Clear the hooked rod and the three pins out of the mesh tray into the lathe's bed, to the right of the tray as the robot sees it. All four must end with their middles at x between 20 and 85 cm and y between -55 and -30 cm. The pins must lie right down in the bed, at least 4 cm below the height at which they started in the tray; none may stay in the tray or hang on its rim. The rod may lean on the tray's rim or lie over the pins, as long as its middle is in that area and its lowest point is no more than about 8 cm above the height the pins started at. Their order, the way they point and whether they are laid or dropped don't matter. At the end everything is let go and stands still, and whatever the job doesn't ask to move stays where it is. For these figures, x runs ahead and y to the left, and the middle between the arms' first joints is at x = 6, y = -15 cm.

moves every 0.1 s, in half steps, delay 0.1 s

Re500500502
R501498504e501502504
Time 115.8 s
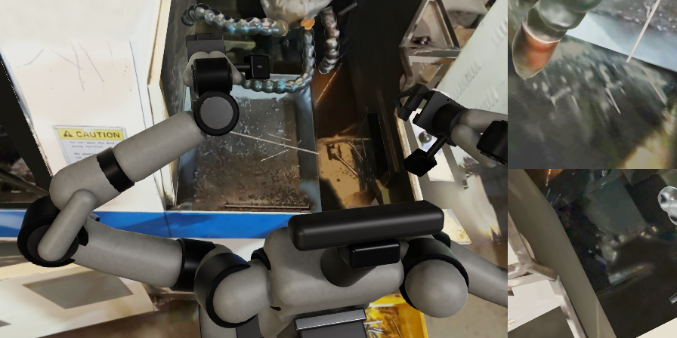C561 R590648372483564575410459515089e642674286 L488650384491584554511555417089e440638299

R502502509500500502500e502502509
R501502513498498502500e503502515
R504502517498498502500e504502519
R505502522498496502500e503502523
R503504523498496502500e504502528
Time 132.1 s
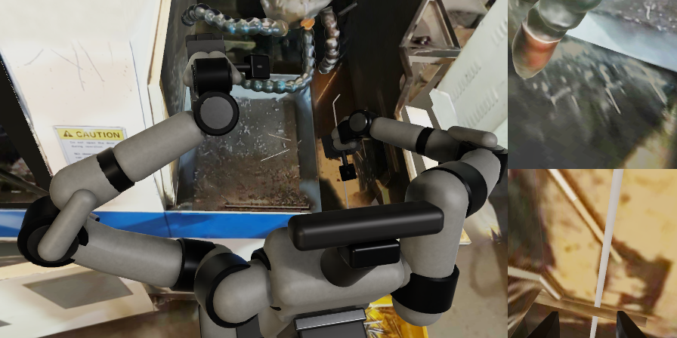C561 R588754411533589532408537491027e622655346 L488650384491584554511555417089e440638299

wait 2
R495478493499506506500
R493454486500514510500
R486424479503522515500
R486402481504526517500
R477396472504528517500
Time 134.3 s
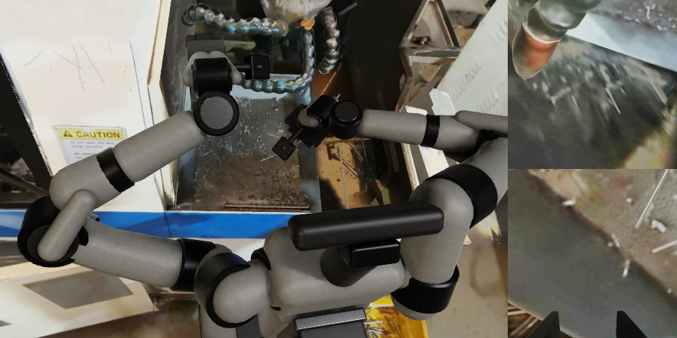C561 R548715390510599514428498569027e623642346 L488650384491584554511555417089e440638299

R462536516499526506500
R461542508495522505500
R465542500492514507500
R474538509495514505500
R479536512495516503500e468520515
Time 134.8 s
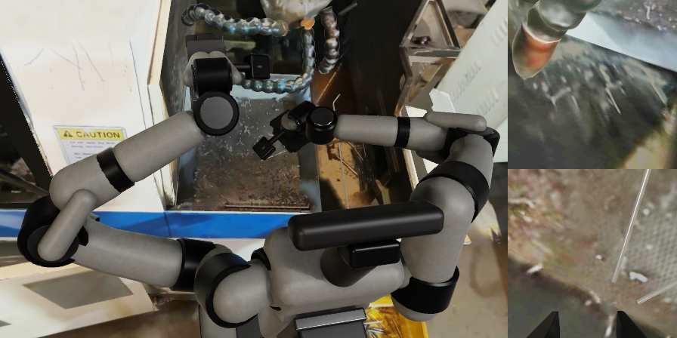C561 R541724392508599509440498580027e614650352 L488650384491584554511555417089e440638299

R478528507497512503500e470512514
R483518502498508502500
R489512504498506502500
R491514504498506502500
R491514502498506502500
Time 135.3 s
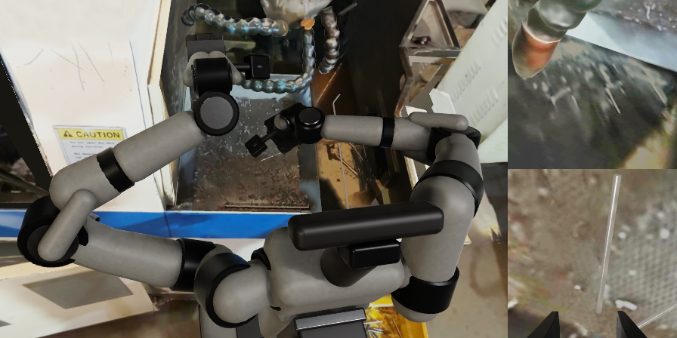C561 R537729395507600506447499585027e609654354 L488650384491584554511555417089e440638299

R491514502498506502500
R491512504498506502500
R490512506498506502500
R493508503
R496504499
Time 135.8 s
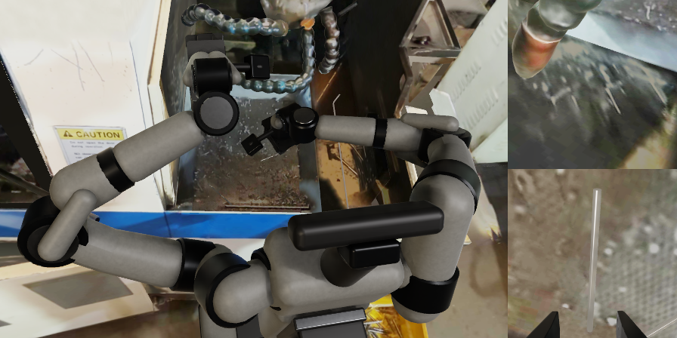C561 R535732396507600505451500587027e606656355 L488650384491584554511555417089e440638299

Re498492502
Re498492502
hold
hold
hold
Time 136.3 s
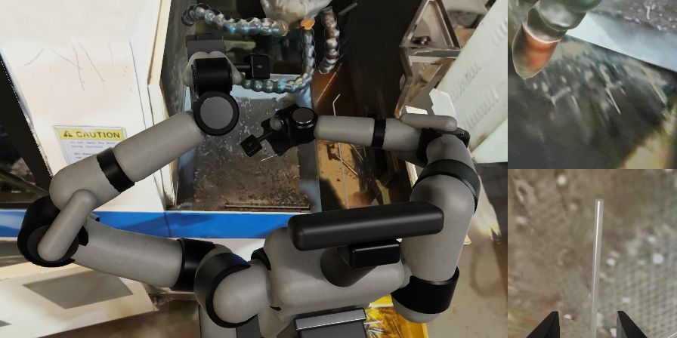C561 R535734395507600503451501587027e606657355 L488650384491584554511555417089e440638299

R498506500500502500500
R495510503
R493520503500504500500
R495524503500506500500
R496520501
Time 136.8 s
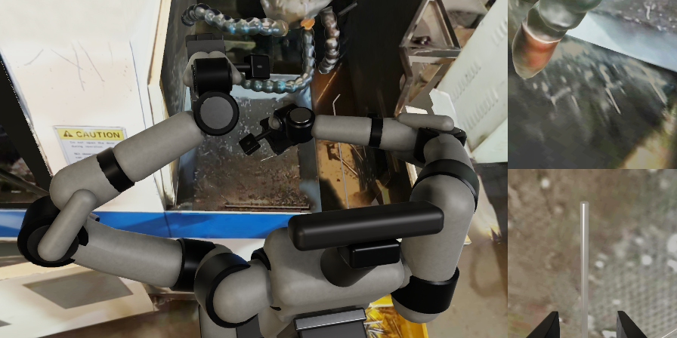C561 R534735397507600504453500588027e604657356 L488650384491584554511555417089e440638299

R498518498
R500518500
R502518498
R502518498
R502516498
